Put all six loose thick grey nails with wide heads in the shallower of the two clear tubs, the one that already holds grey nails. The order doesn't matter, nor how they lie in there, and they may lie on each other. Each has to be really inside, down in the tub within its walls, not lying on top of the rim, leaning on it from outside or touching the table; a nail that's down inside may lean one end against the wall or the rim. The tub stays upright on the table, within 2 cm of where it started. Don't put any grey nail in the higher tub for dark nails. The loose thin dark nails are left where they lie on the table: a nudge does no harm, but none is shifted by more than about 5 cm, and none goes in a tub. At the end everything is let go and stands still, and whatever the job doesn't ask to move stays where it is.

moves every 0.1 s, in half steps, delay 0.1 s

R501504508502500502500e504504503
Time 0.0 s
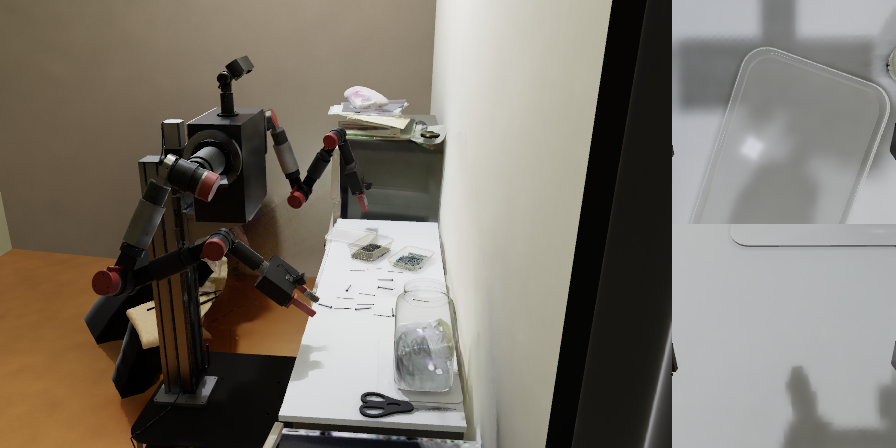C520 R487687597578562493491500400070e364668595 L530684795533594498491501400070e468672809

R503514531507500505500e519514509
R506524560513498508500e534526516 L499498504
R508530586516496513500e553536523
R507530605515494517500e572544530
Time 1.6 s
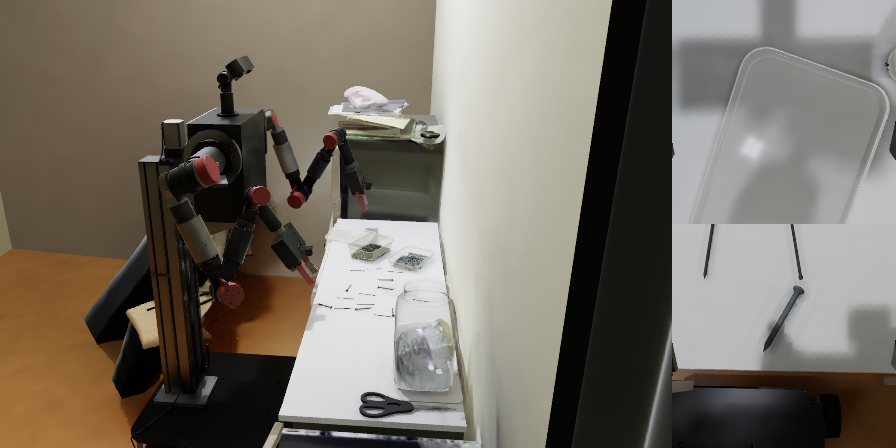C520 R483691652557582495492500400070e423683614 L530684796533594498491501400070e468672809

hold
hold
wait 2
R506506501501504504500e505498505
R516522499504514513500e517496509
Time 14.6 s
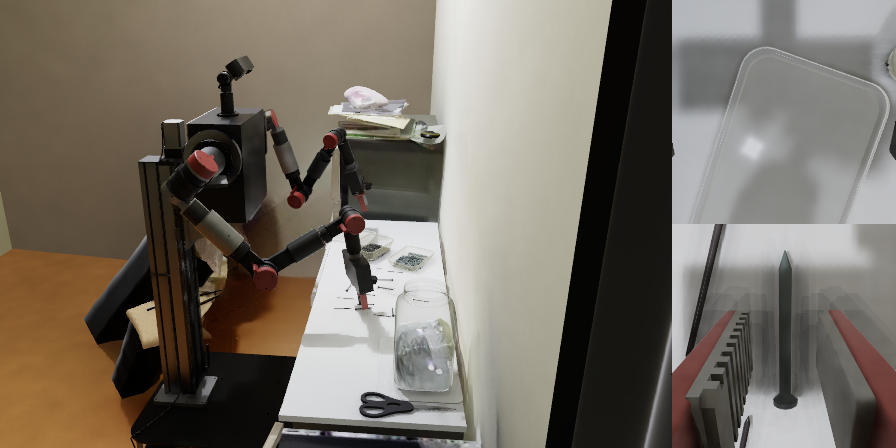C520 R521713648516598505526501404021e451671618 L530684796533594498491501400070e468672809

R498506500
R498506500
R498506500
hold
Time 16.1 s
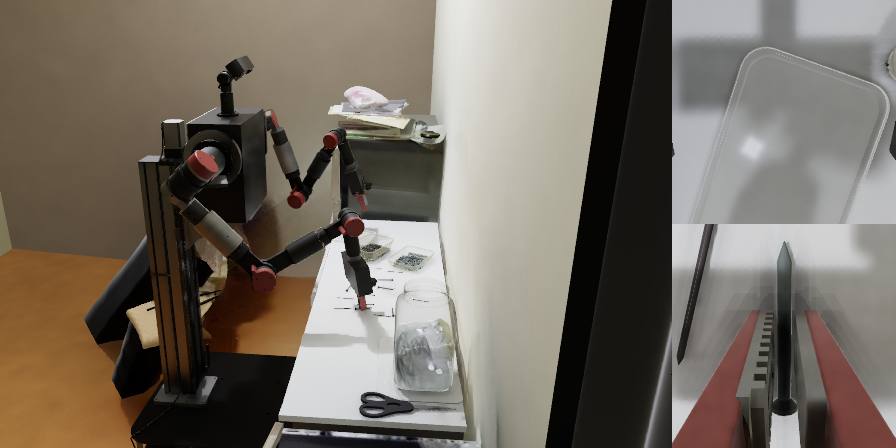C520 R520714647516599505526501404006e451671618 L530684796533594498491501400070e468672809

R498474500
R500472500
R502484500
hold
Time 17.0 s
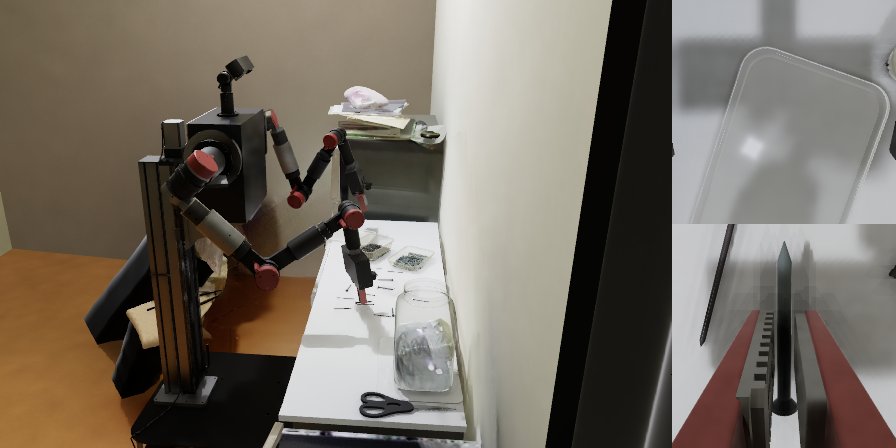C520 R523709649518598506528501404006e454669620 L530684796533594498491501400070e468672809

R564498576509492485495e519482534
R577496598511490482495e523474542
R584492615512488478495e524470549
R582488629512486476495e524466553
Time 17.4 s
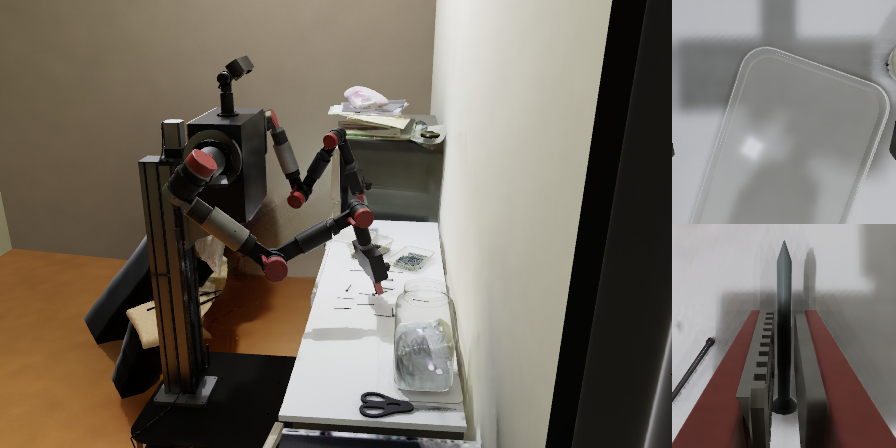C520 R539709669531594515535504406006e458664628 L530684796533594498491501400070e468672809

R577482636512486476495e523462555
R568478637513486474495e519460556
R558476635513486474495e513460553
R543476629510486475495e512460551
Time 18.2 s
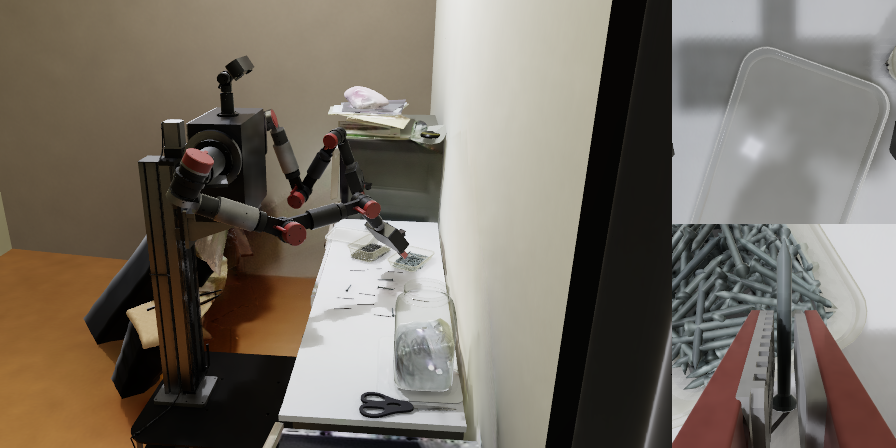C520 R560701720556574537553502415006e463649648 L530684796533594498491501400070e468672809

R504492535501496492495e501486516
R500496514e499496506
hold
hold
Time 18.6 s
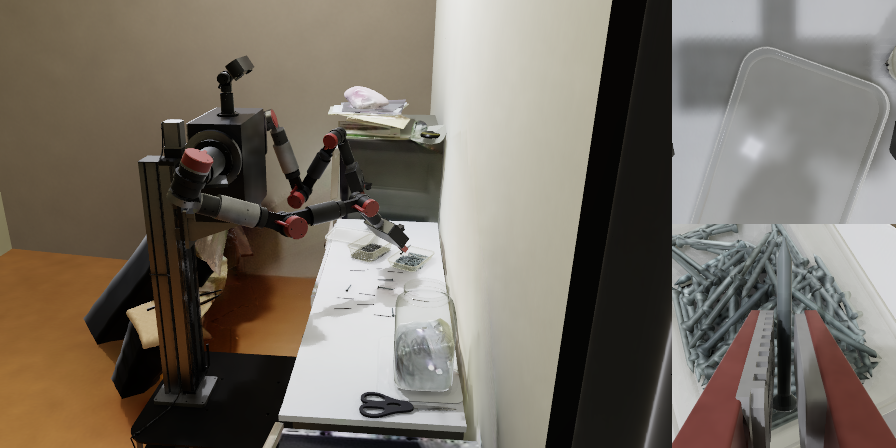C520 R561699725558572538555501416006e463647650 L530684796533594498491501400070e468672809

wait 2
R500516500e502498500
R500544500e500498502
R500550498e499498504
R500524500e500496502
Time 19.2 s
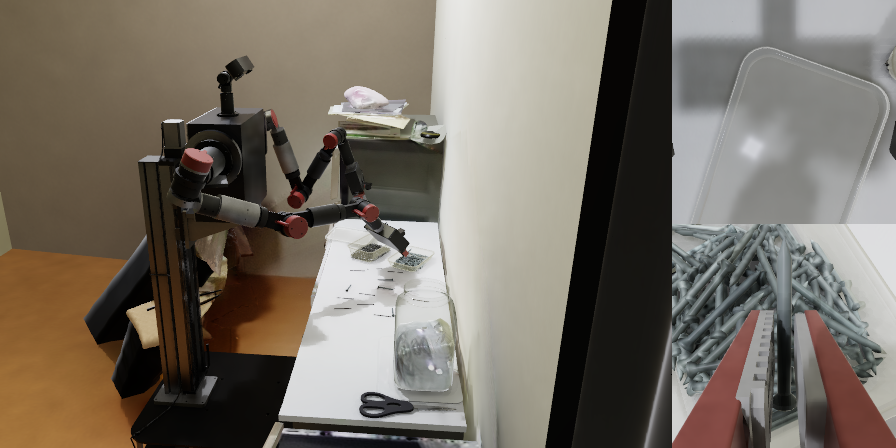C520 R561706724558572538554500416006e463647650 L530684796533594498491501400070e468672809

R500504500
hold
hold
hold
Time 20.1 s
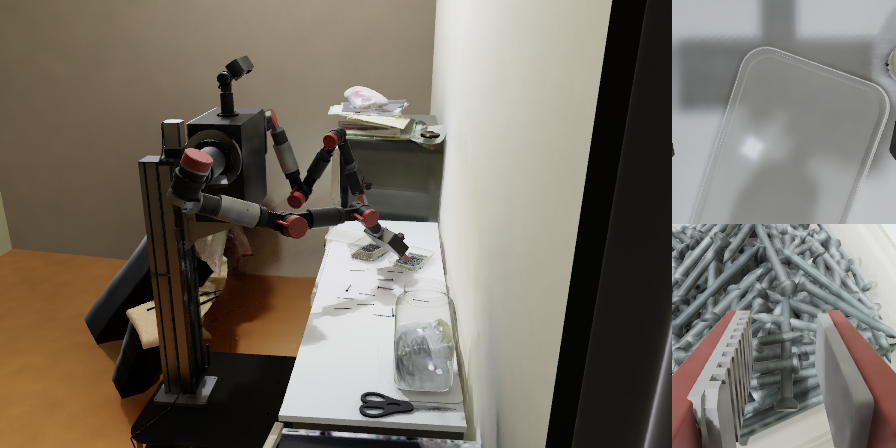C520 R561706725558572538555500416020e463647650 L530684796533594498491501400070e468672809

R500472502
R500474500
R500486498
hold
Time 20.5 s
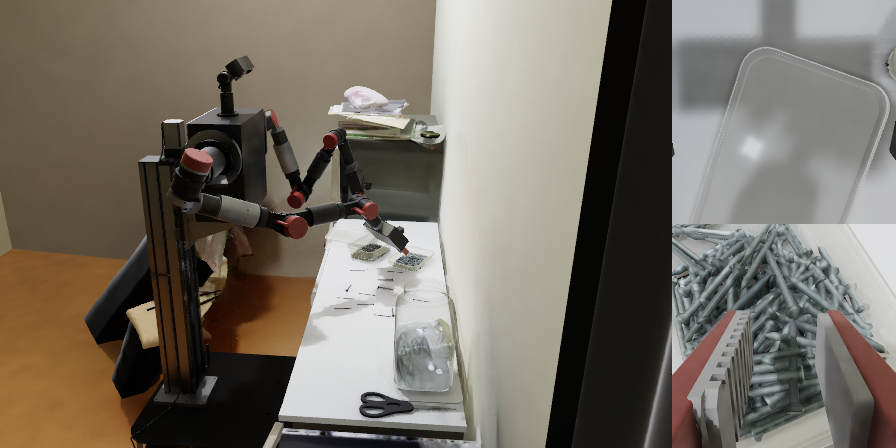C520 R561701725558572538555500417020e463647650 L530684796533594498491501400070e468672809

hold
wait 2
R496502497498498502500e500500500
R488508490493496505500e499504496
R475514478489490506500e495512491
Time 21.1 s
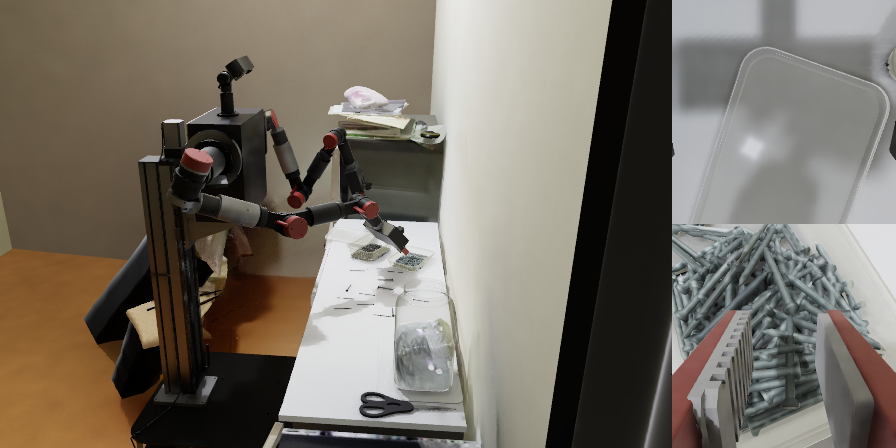C520 R559701724556574537556500417020e463648650 L530684796533594498491501400070e468672809

R463518467482484509500e492520487
R452522458478480512500e490522484
R442524448477476514500e489526482
R431524438475472516500e485532479
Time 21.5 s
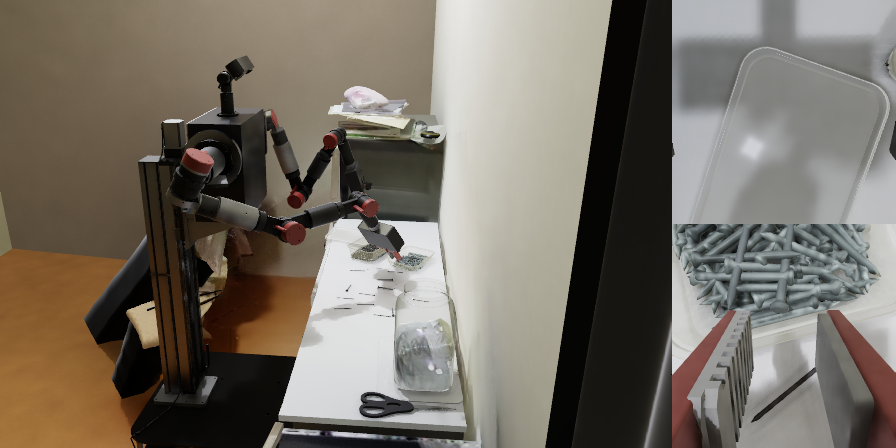C520 R549705715544584533569492428020e462652647 L530684796533594498491501400070e468672809

R424524431475470516500e483532479
R419520428477470518500e482532477
R413516427478468521500e481530479
R413510429481468519500e481528481
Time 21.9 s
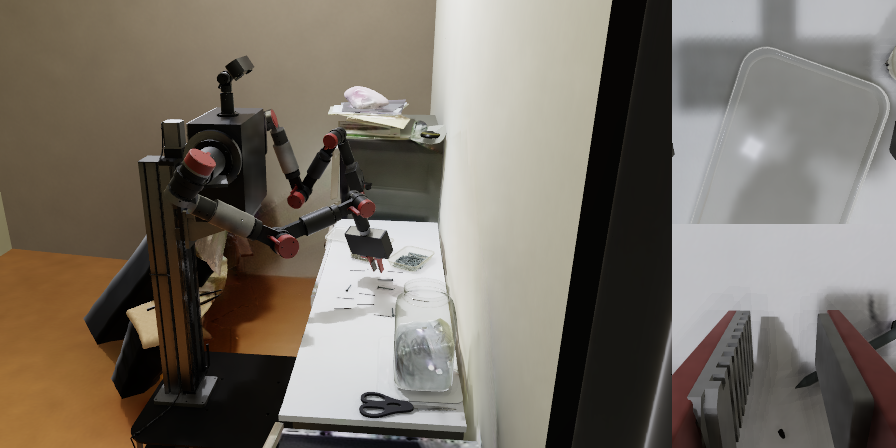C520 R531709700524594525586491449020e458658642 L530684796533594498491501400070e468672809

R418508434485472518500e481526481
R425504441487474516500e483522483
R436502449489478514500e486518486
R452500462492484511500e489512490
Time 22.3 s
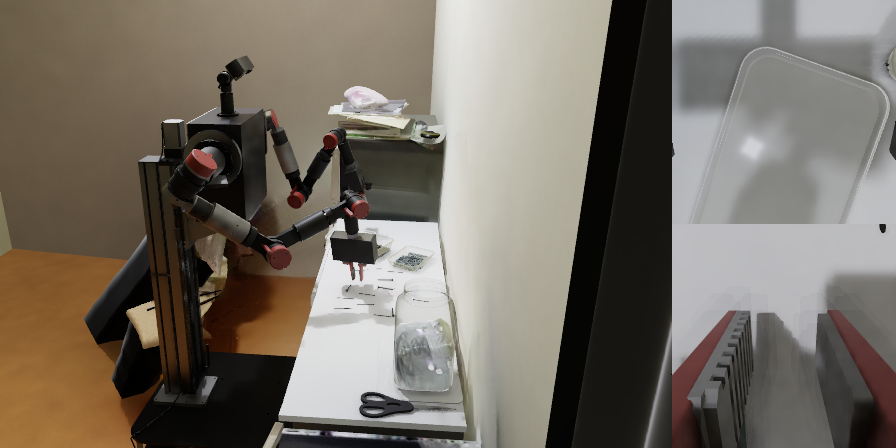C520 R515710687508598518595498469020e455663639 L530684796533594498491501400070e468672809

R473500479497492506500e493508495
R491500492e498502498
hold
hold
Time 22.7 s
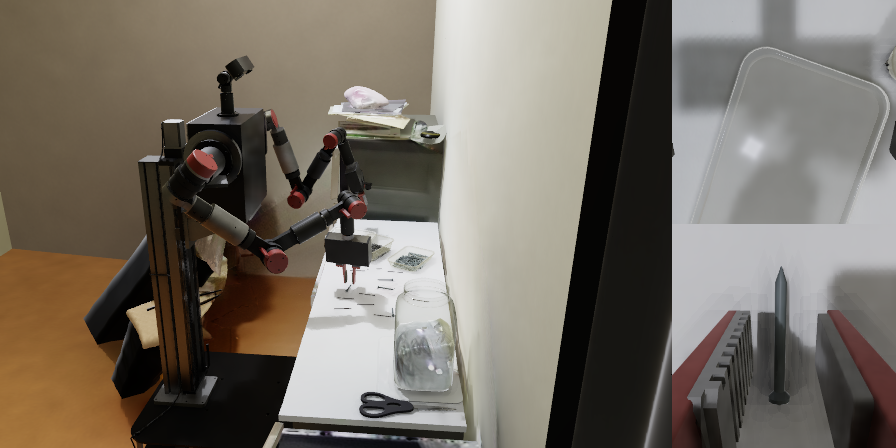C520 R512710684505598517596500472020e453665637 L530684796533594498491501400070e468672809

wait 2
R500504500
R498508498
R498508498
R498506498
R500506498500502500500
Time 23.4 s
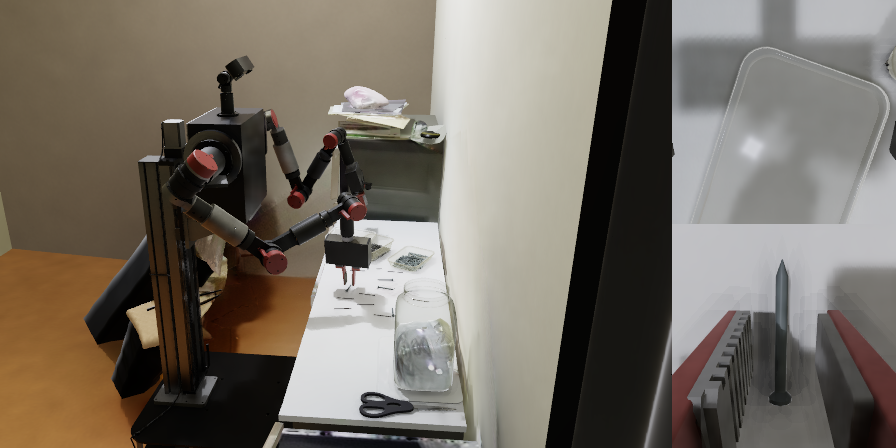C520 R511712683505598517596500472020e453665637 L530684796533594498491501400070e468672809

R500506498
R498506498
R498506498
R500506498
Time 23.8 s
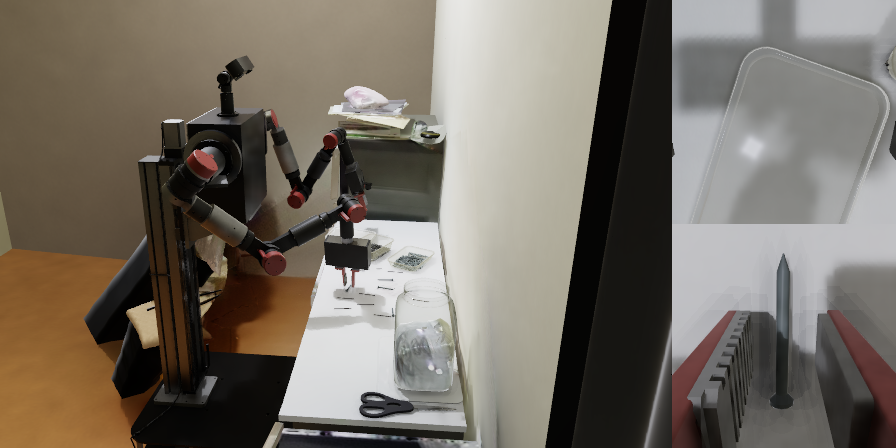C520 R511713683505598517596500471020e452666637 L530684796533594498491501400070e468672809

R500506498500502500500
R498506500
R498506500
R500506498
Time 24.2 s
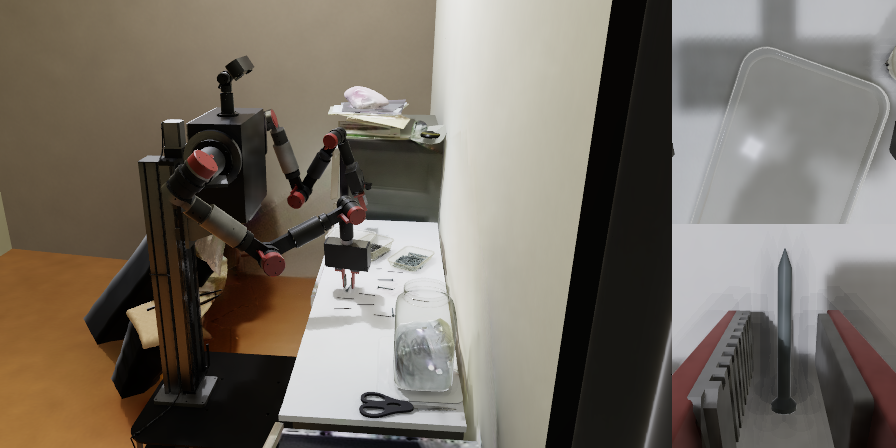C520 R511714683505598517596501471020e451666637 L530684796533594498491501400070e468672809

R500504498
hold
hold
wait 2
R500500500500502500480
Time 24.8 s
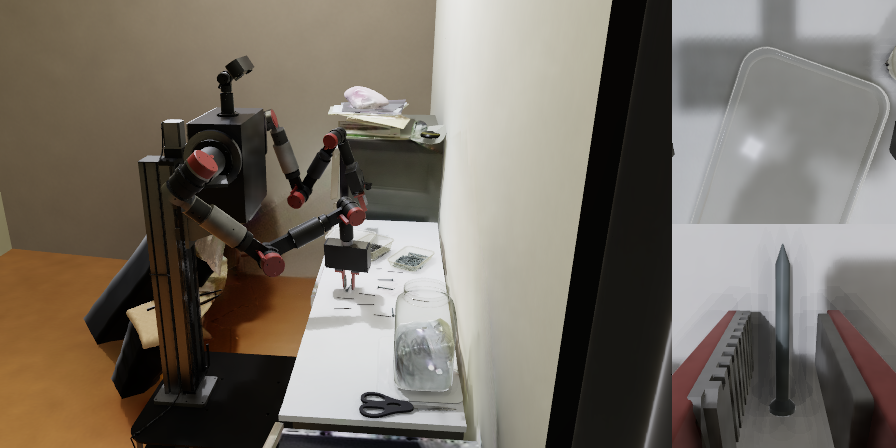C520 R511714683505598517596500470020e451666636 L530684796533594498491501400070e468672809

R500500500500502500480
R500500500500500500490
R500500500500500500495
R500500500500500500495
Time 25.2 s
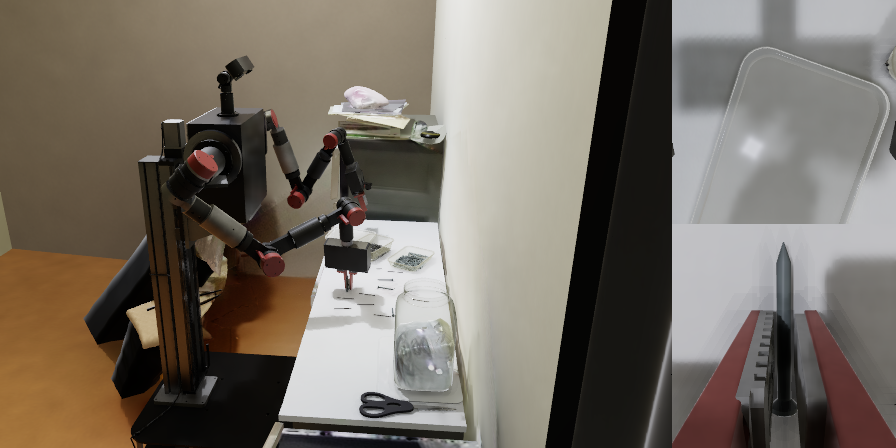C520 R511715683505598517595500470006e451666636 L530684796533594498491501400070e468672809

R500500500500500500495
R500488500
R500476500
R500474500
R500474500
R500486500
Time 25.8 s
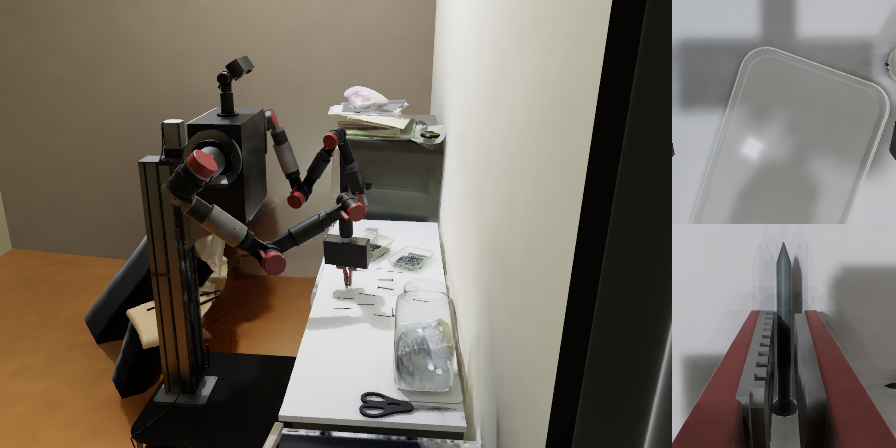C520 R510710682505598517595501470006e452666637 L530684796533594498491501400070e468672809

hold
hold
hold
R505500505500502500495e502498502
R521500518503508496495e505494505
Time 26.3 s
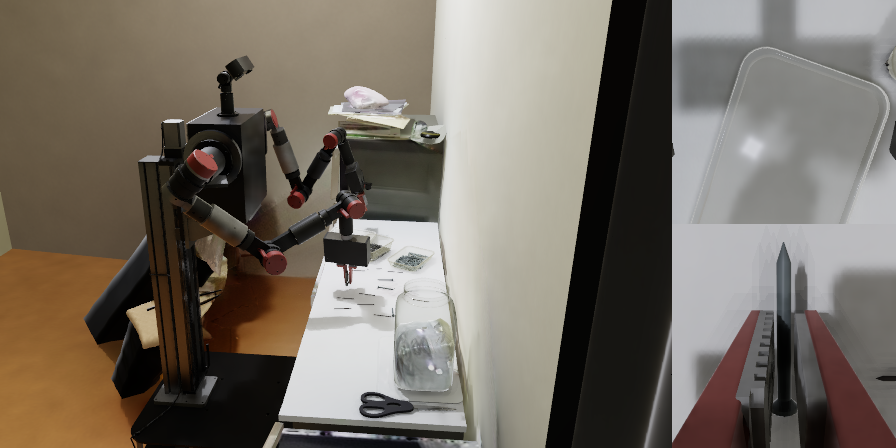C520 R511709683505598517595501470006e453665637 L530684796533594498491501400070e468672809

R543500534506514489495e509490510
R561500549509520485495e512486512
R575498561513526484495e515480517
R584494569515528480495e517476519
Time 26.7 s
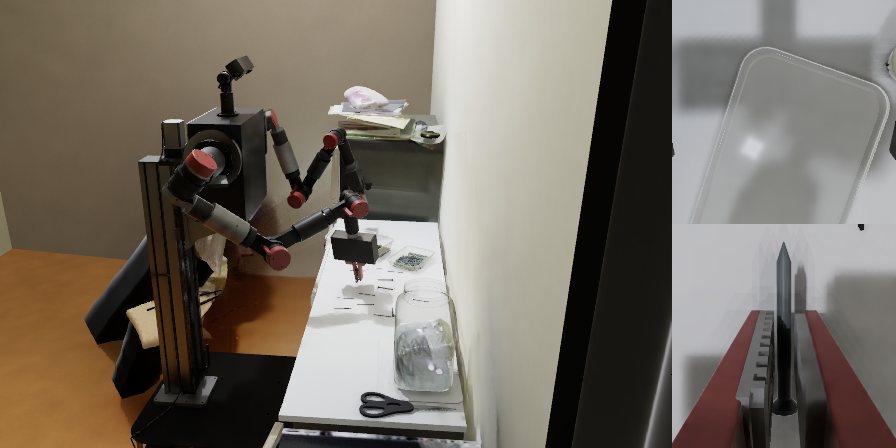C520 R524710693518596522589494454006e456662640 L530684796533594498491501400070e468672809

R589490576520530479495e519474521
R588486578522532479495e518470523
R584482577524530480495e518470523
R581478576526528480495e516470523
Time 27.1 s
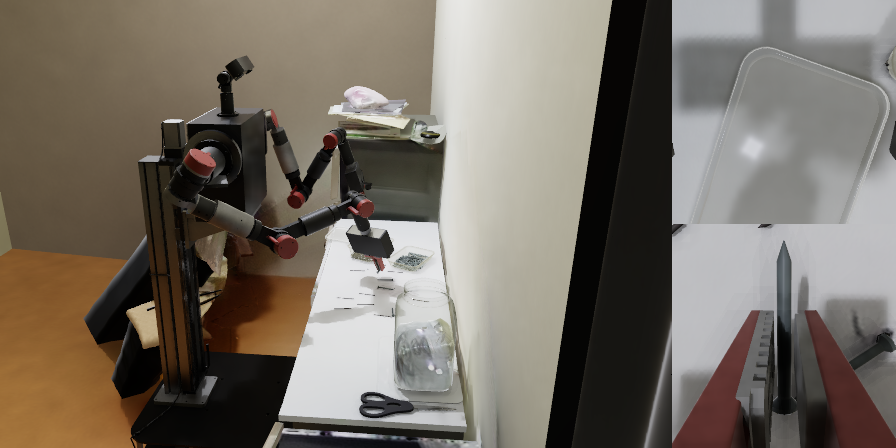C520 R543707709539587530573490433006e459656645 L530684796533594498491501400070e468672809

R572476569525528482495e514470523
R561472561525524484495e511472520
R550474551525520486495e509476518
R540478541520514489495e508480515
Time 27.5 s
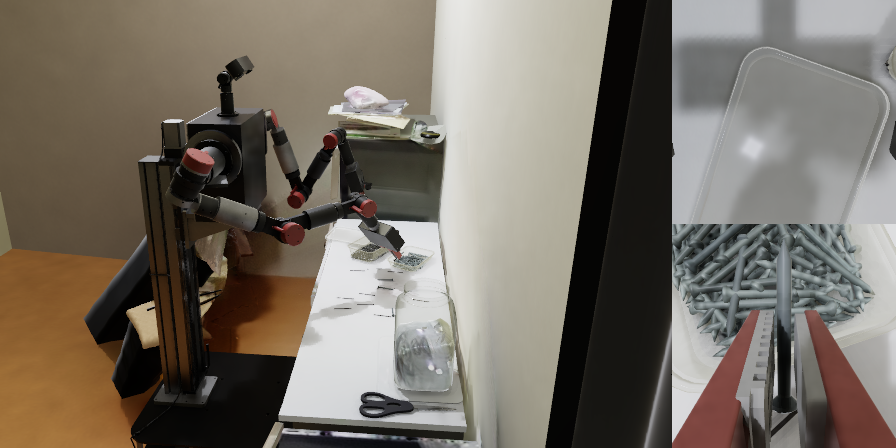C520 R557702722555575536558497418006e462650649 L530684796533594498491501400070e468672809

R530482529513510492495e506484513
R515490517507506495495e503492507
R505494507e500498502
hold
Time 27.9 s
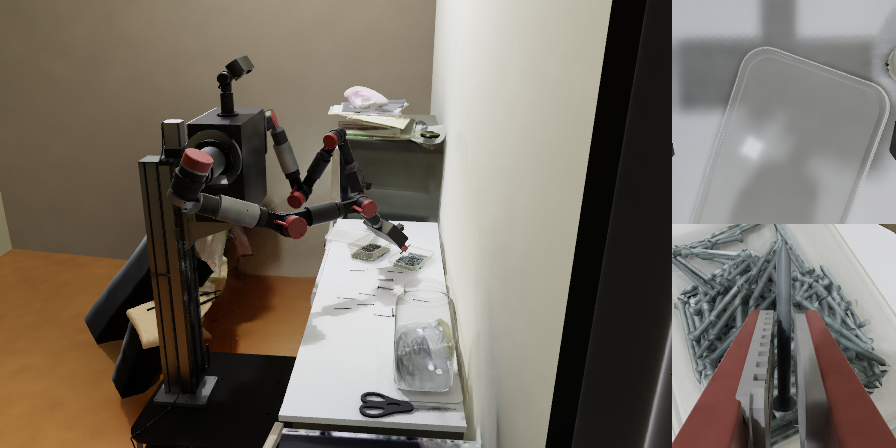C520 R561699727560570539554501416006e463648651 L530684796533594498491501400070e468672809

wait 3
R500516500e498502500
R500546500e498500502
R500548500e500500502
R500522500e500500500
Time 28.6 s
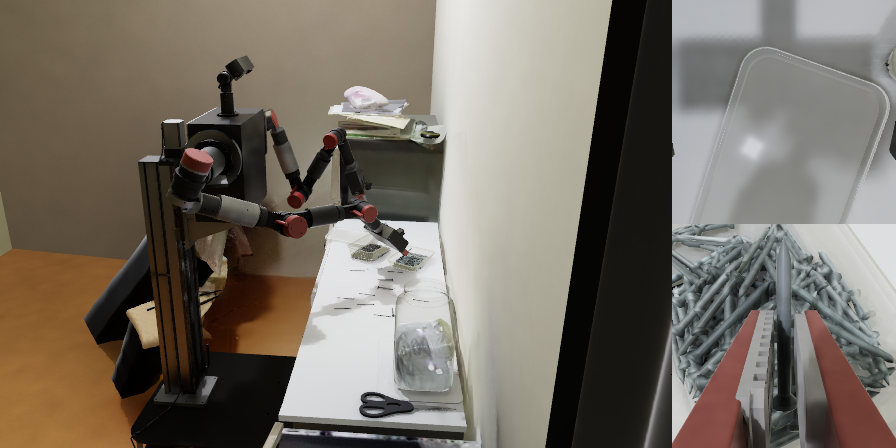C520 R561707726560571538553501415006e463647651 L530684796533594498491501400070e468672809

R500504500
hold
hold
hold
R500500500500500500515
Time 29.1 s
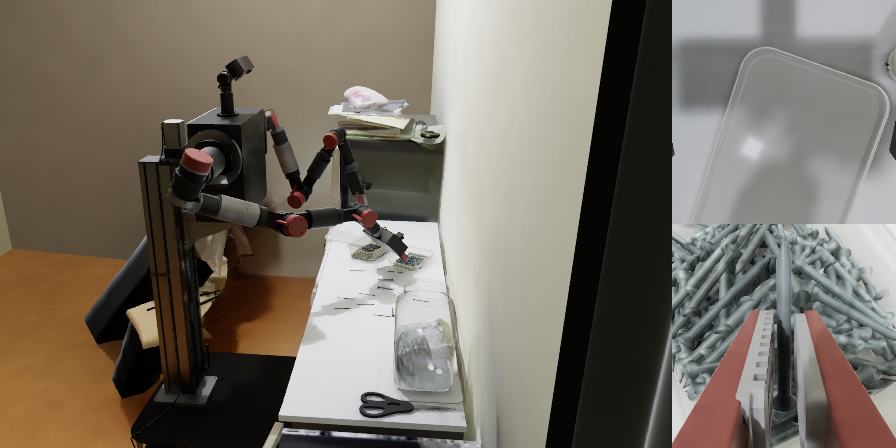C520 R561707726560571538553501415006e463647651 L530684796533594498491501400070e468672809

R500498500500500500515
R500486500500500500509
R500476500
R500474500
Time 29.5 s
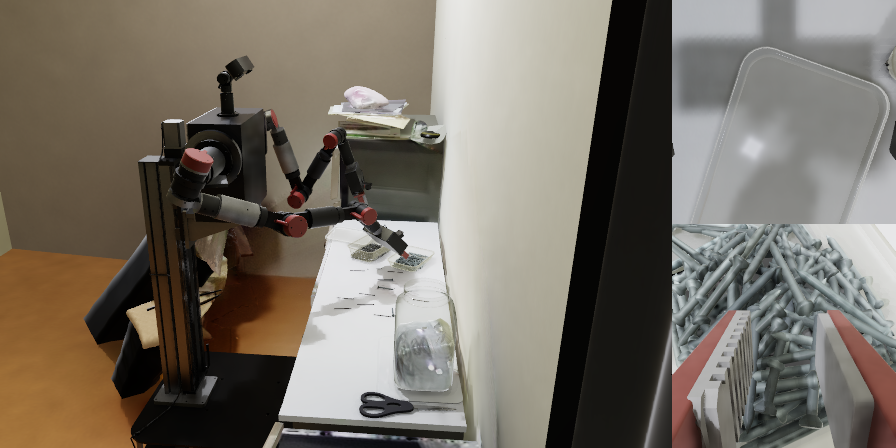C520 R561704727560570539554501416020e463647651 L530684796533594498491501400070e468672809

R500474498
R500472498
R500474498
R500486500
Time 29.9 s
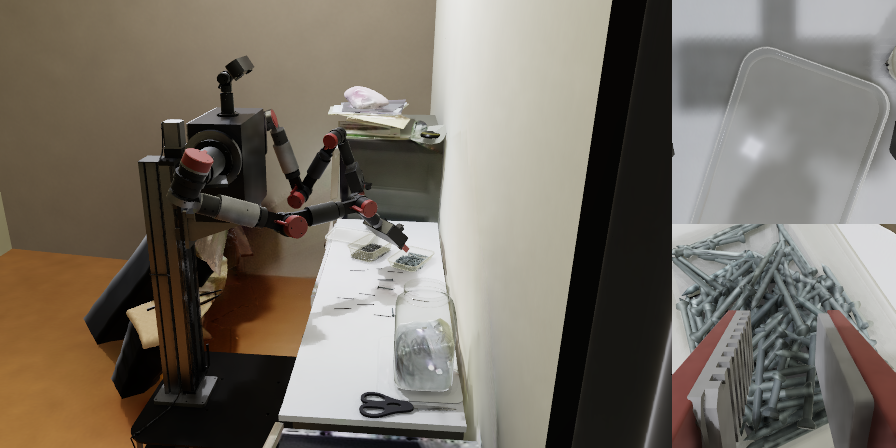C520 R561698727560570539554500416020e463647651 L530684796533594498491501400070e468672809

hold
hold
hold
R499504492501504504500e500502498
R494516475500512512500e505500495
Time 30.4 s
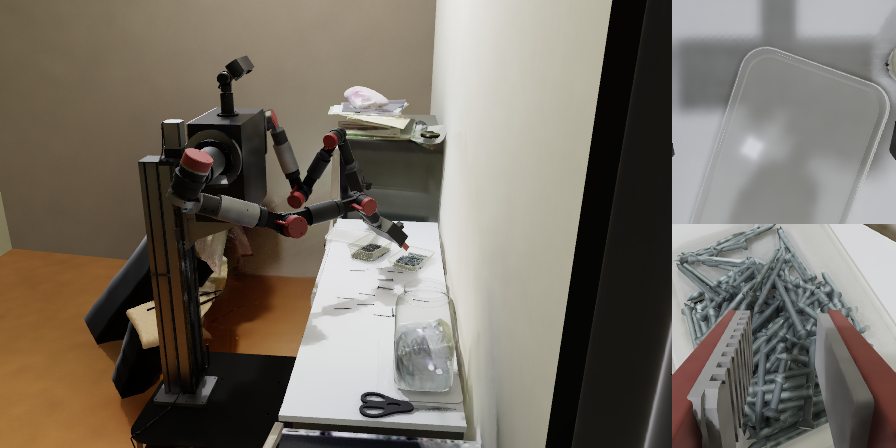C520 R560698727559571538553502415020e463647650 L530684796533594498491501400070e468672809

R486530453498520524500e508496491
R479536432497530532500e512494490
R472538414496540536500e514494488
R464538401493546539500e514492486
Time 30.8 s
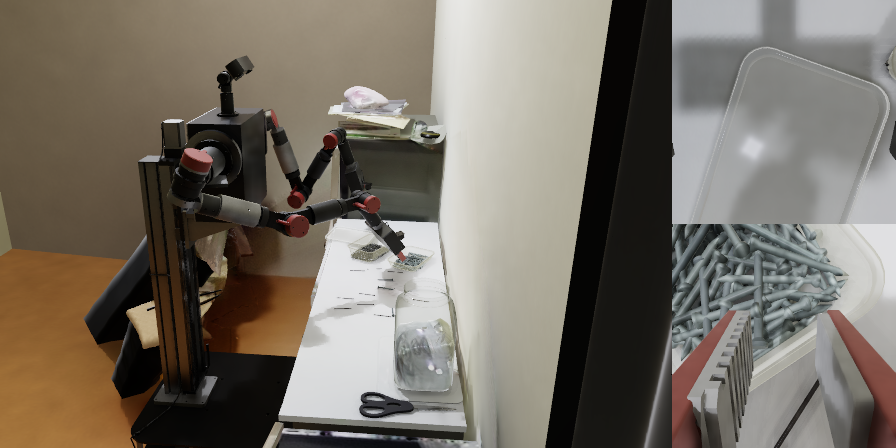C520 R556706713548584525531510405020e465646648 L530684796533594498491501400070e468672809

R458530398491550539500e516488487
R456520399490552535500e516488487
R455512405491550531500e514490488
R459504420490544525500e512492490
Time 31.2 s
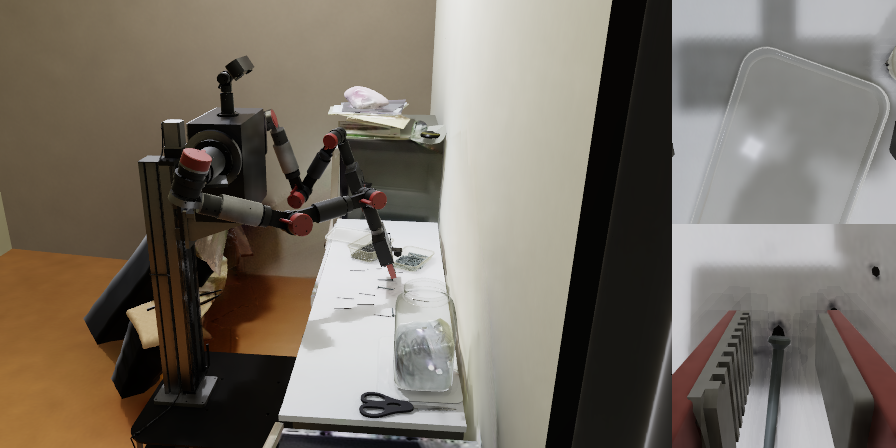C520 R546711691528596503489507401020e468644646 L530684796533594498491501400070e468672809

R465500439491534519500e510492491
R482496464494520509500e505496495
R492498487497508504500e502500498
hold
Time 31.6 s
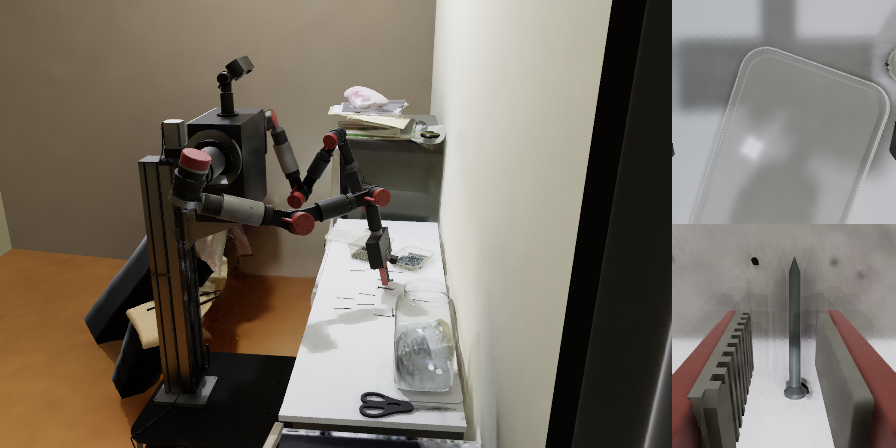C520 R541710682520598495472500404020e470643644 L530684796533594498491501400070e468672809

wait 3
R498504500
R498510500500498502500
R498510500
R498506500
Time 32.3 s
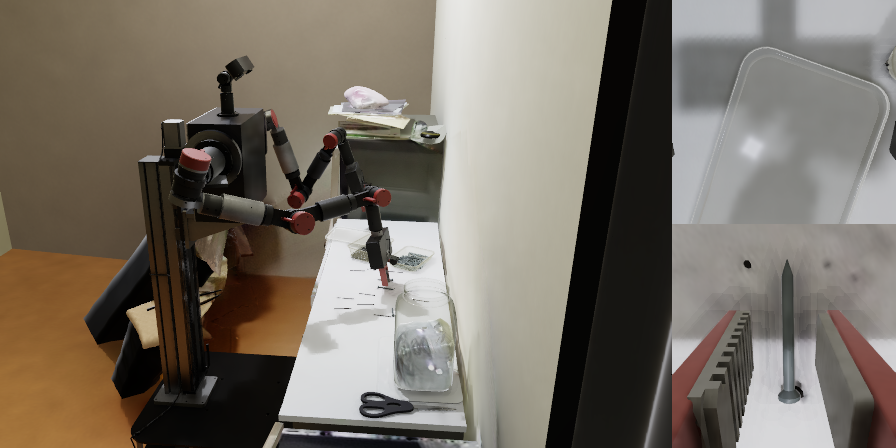C520 R541712682519598494472499404020e470643644 L530684796533594498491501400070e468672809

R498508500
R498506500
R498506500502498502500
R498508500
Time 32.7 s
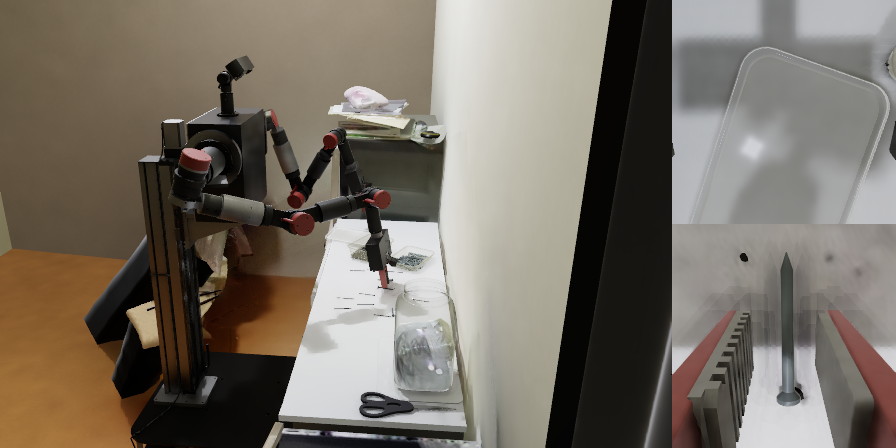C520 R541713682519598495473500404020e470644645 L530684796533594498491501400070e468672809

R498506500e492502509
R498506500e492502509
R498506500
R498506500
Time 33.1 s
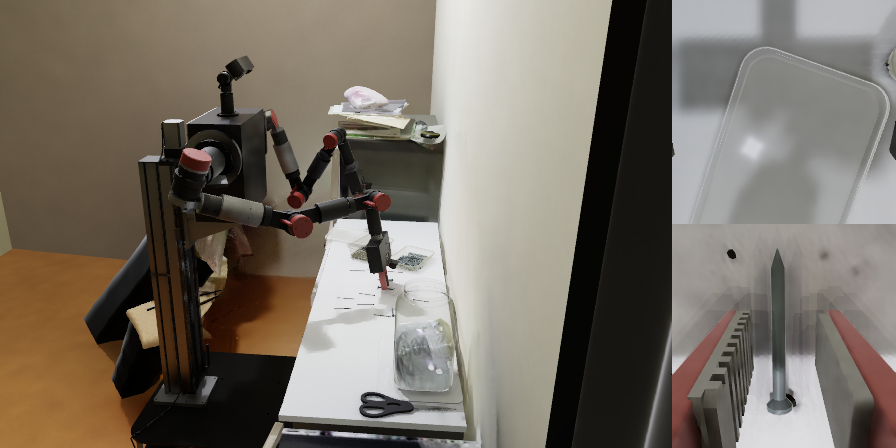C520 R540714681518598495473500404020e469644645 L530684796533594498491501400070e468672809

R498506500
R500506500500500502500
R500506500
hold
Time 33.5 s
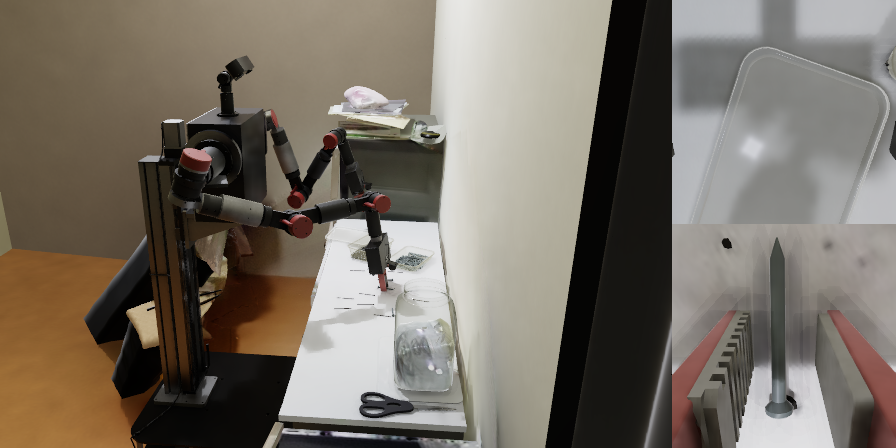C520 R540715682518598495473500404020e469644645 L530684796533594498491501400070e468672809

hold
hold
hold
R500500500500498500480
R500500500500498500480
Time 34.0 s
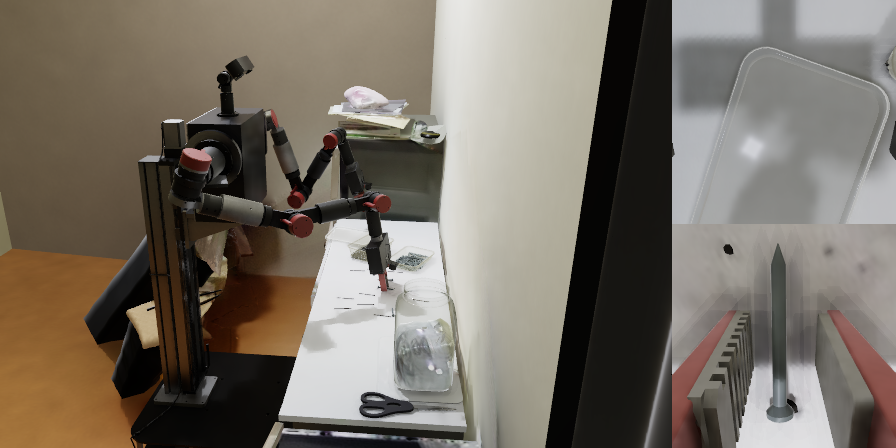C520 R540715682518598495474500404011e469644645 L530684796533594498491501400070e468672809

R500500500500500500490
R500500500500500500495
R500500500500500500495
R500500500500500500495
R500488500
R500476500
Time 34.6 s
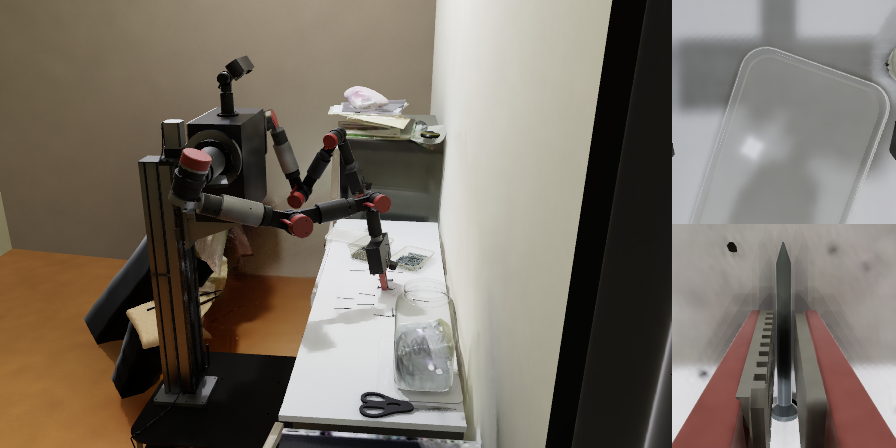C520 R540715682517598495474500404006e469644645 L530684796533594498491501400070e468672809

R500472500
R500474500
R500486500
hold
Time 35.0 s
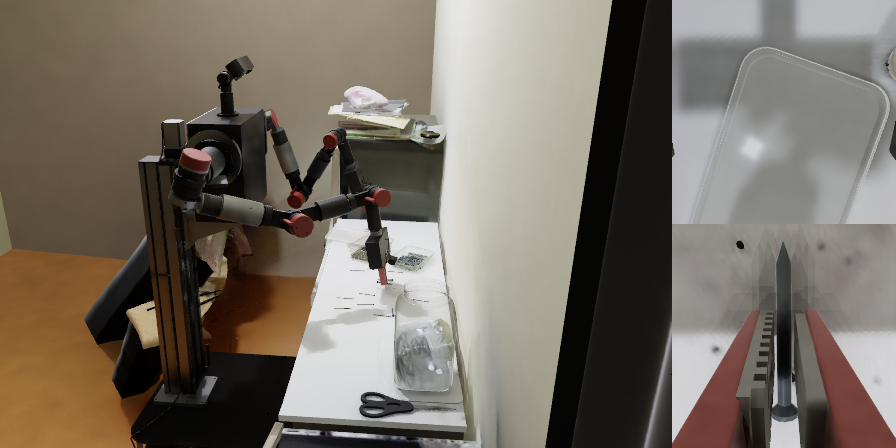C520 R540710682517598495474500404006e469643645 L530684796533594498491501400070e468672809

hold
hold
R507500505501498496495e500502500
R525498522502490488495e498502500
R543496544504478478495e497504504
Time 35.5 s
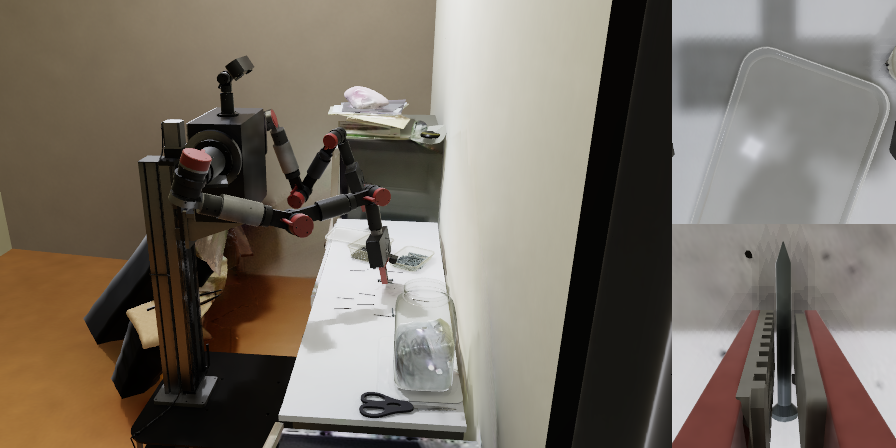C520 R542710684521598496477502403006e469644645 L530684796533594498491501400070e468672809

R558492564505470468495e495508503
R563486584505464460495e493508503
R561478597505458456495e493510503
R551472608505454456495e493508505
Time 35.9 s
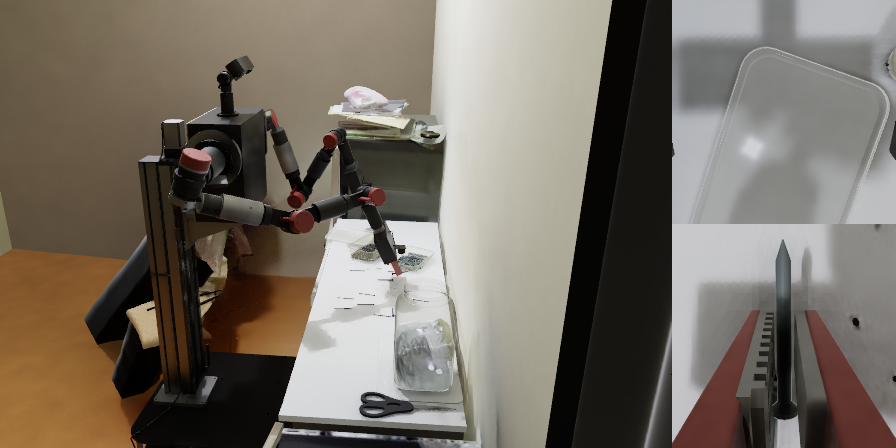C520 R556706701548587509506508400006e468645646 L530684796533594498491501400070e468672809

R540466614505456456495e495506505
R526464612505458458495e495506503
R511466601504462462495e496506501
R500470587505468468495e496506499
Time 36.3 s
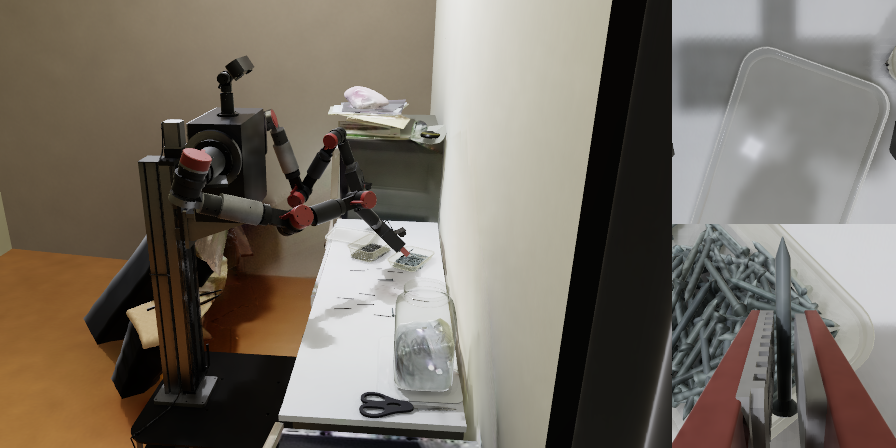C520 R562699725566568531539504408006e467646647 L530684796533594498491501400070e468672809

R495476564504476476495e498506500
R496486536502486488495e498502500
R498494514503496496495e500500500
hold
